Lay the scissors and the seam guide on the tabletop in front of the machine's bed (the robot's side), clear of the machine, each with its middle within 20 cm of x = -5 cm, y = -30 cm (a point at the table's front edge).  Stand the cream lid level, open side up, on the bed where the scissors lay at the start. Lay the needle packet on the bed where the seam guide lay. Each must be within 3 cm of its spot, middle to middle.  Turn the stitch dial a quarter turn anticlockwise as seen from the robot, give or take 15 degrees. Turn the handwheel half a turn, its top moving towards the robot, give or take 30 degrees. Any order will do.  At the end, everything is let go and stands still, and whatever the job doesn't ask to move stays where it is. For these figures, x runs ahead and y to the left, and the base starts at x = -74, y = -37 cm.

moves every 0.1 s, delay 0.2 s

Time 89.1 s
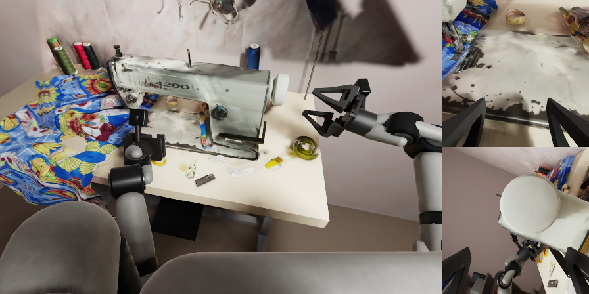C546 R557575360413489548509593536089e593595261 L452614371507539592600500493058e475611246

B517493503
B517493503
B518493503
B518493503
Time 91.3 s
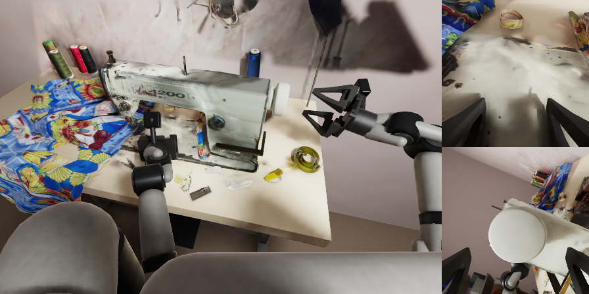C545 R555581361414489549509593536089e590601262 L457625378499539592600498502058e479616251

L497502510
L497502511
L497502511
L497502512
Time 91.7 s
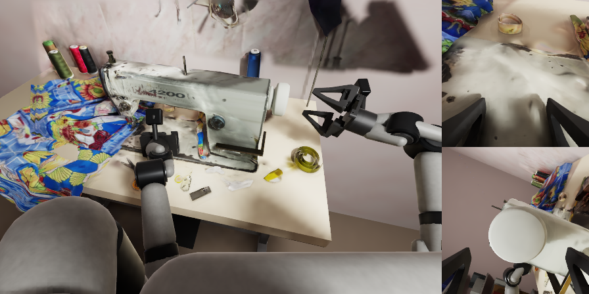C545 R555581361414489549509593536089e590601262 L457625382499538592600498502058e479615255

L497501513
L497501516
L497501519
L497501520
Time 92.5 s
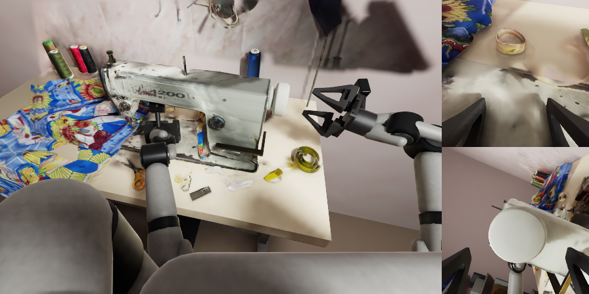C545 R555581361414489549509593536089e590601262 L456625396498538592600499503058e477611268

L499498521
L500500521
L499499520
L499498512
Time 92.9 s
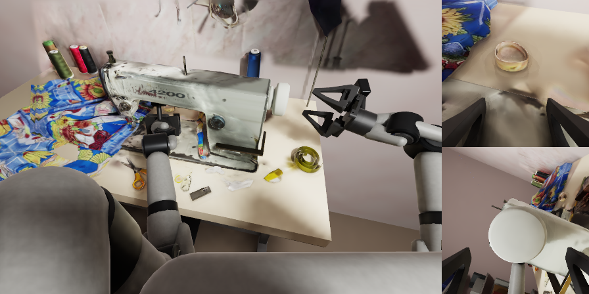C545 R555581361414489549509593536089e590601262 L455625404498538592600500502058e476607275

L499498510
L499499511
L499501509
L500497508
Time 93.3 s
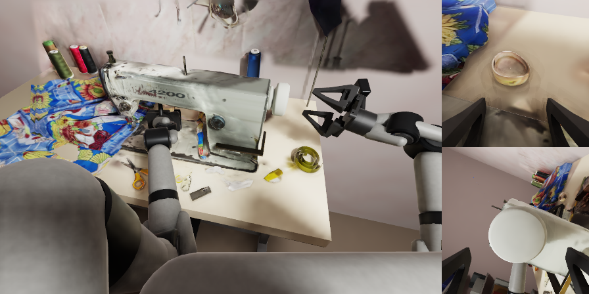C545 R555581361414489549509593536089e590601262 L455625409498538592600500502058e476604280

L499494509498500500500
L499494509
L500491510498500500500
L500495506
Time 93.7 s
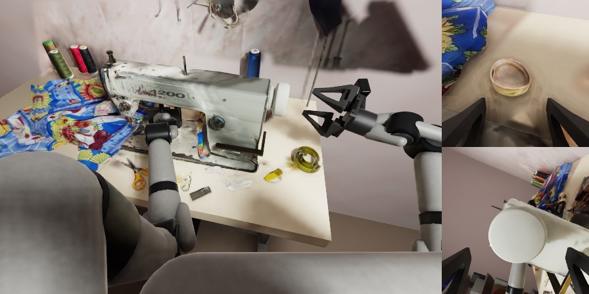C545 R555581361414489549509593536089e590601262 L455624413498540592600499502058e475601284

L500498502
hold
hold
hold
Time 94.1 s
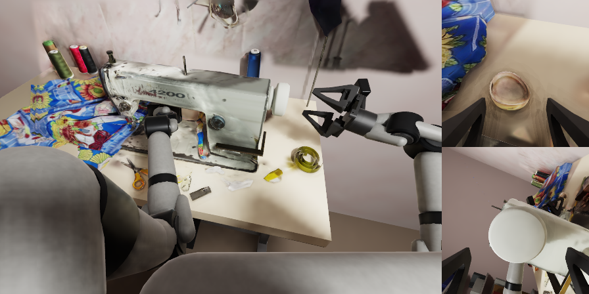C545 R555581361414489549509593536089e590601262 L455622415498540591600499502058e475599286

L499501503
L498502506499501501500
L496501511
L496497515
L496499516
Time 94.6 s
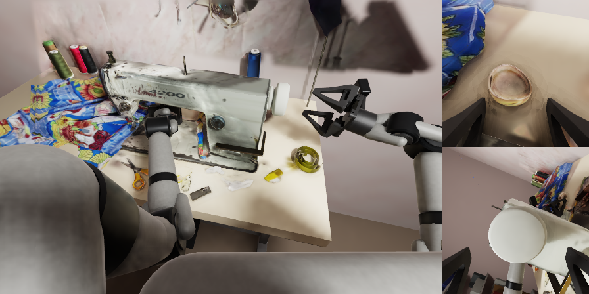C545 R555581361414489549509593536089e590601262 L455625416499543590600499502058e475598288

L496500515
L497499510
L499499505499500500500
L499502501498500500500
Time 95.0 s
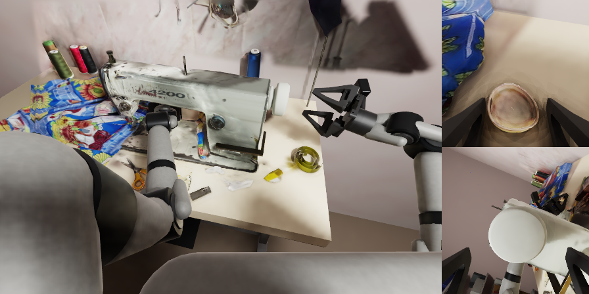C545 R555581361414489549509593536089e590601262 L454625422499542591600499501058e473592294

L498504500497500501500
L498505499
L498504499498500500495
L497500499499500500495
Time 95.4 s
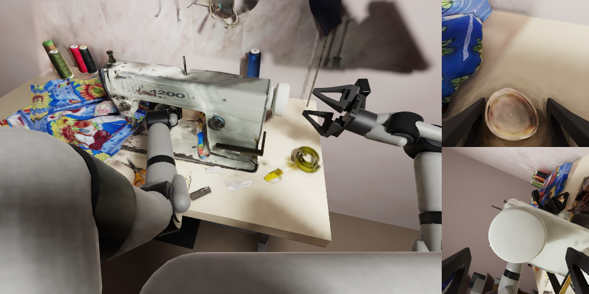C545 R555581361414489549509593536089e590601262 L455626423500543590600499501058e473590295

L498502499499500501492
L499500499500500501492
L499500499500500500492
L499500499500500500492
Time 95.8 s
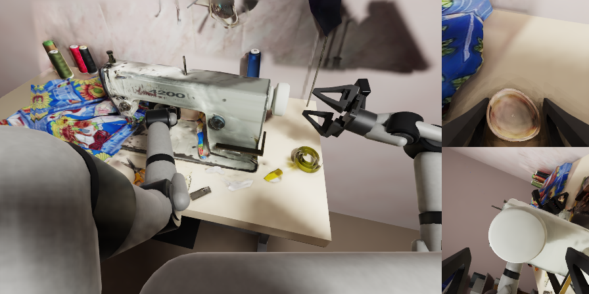C545 R555581361414489549509593536089e590601262 L454626423499544590600499501049e473590296

L500500499500500500492
L500500499500500500495
L500501499500500500495
L500494497503500500506
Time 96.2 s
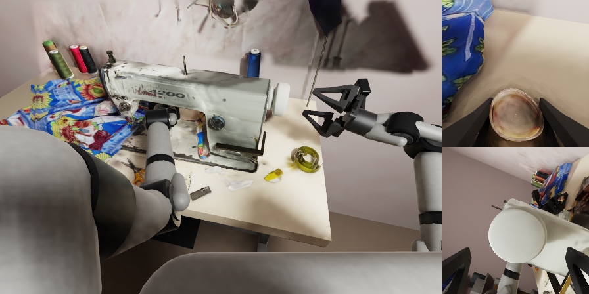C545 R555581361414489549509593536089e590601262 L454626423499544590600499501044e473590296

L500488494506500500500
L501492495504500500500
L503494500
L502495502
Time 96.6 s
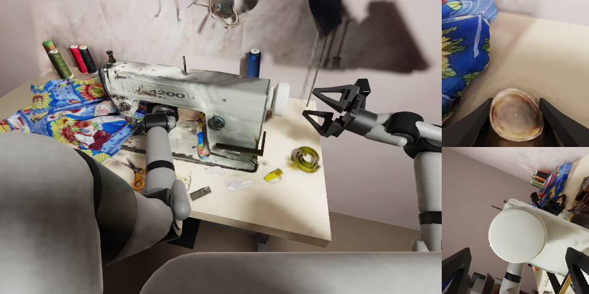C545 R555581361414489549509593536089e590601262 L452625421498541591600500502044e473593293

L502494502
L502494502
L503494502
L502496502
L501497501
L500496501
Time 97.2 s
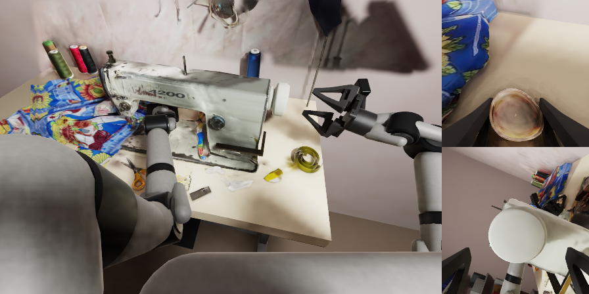C545 R555581361414489549509593536089e590601262 L453626421498540591600500502044e473594292

L500497500
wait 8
L501498499501499500508
L501498497501498499500
L501497493
L503501488
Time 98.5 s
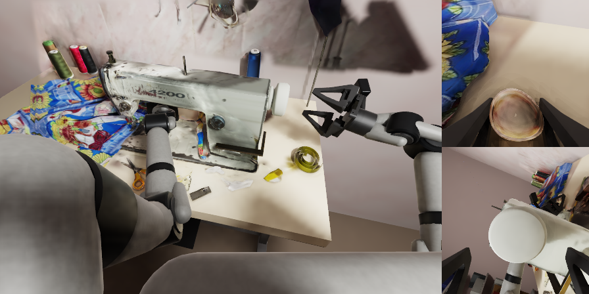C545 R555581361414489549509593536089e590601262 L453624421498539592600500502044e473594292

L502503488
L501504490
L501505491
L502505491
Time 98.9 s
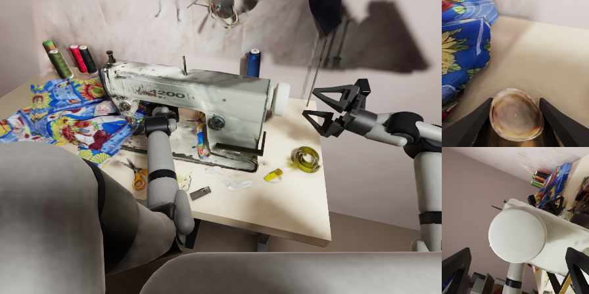C545 R555581361414489549509593536089e590601262 L453623417497539592600500503044e475598288

L501507491
L500507491
L500504491501499500500
L500505490
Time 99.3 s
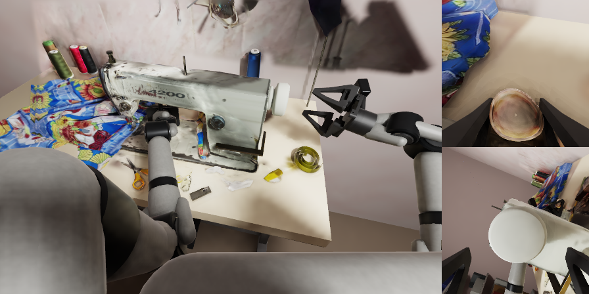C545 R555581361414489549509593536089e590601262 L454625414497538592600500503044e475601285

L500504488502499500500
L500504487502499500500
L500504479
L500503473
